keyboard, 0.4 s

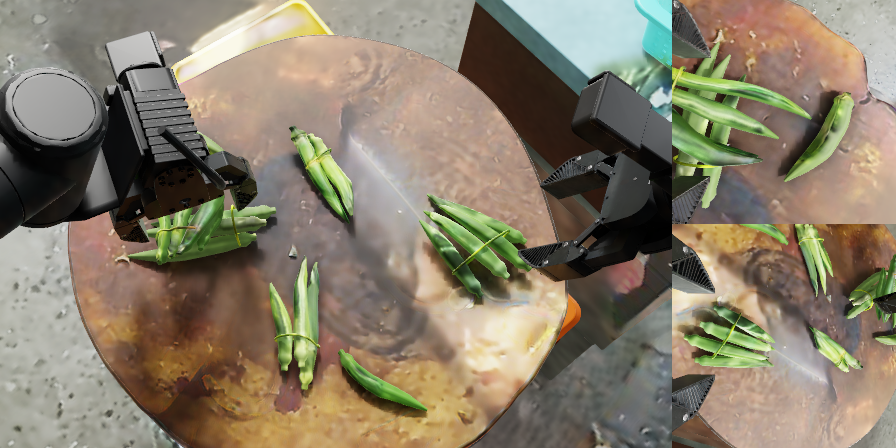R 200 683 303, -47 86 19, 38 0 93, 74. L -159 776 344, -6 99 10, 93 2 36, 100. Camera 957, 0 92 40, 100 0 0

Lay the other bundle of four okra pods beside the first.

L> x7
